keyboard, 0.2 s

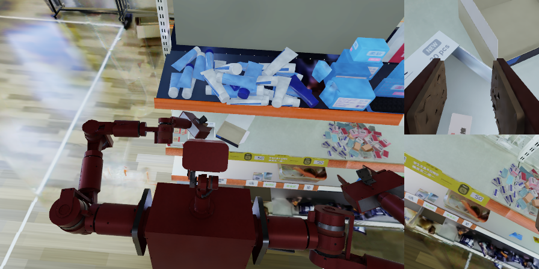R 501 692 313, 5 64 76, 90 -36 25, 74. L 44 943 672, 62 69 39, 57 -5 -82, 24. Camera 1029, 2 83 55, 100 -2 0

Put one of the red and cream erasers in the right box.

L> a39 f1 w1 i1 e3 x1
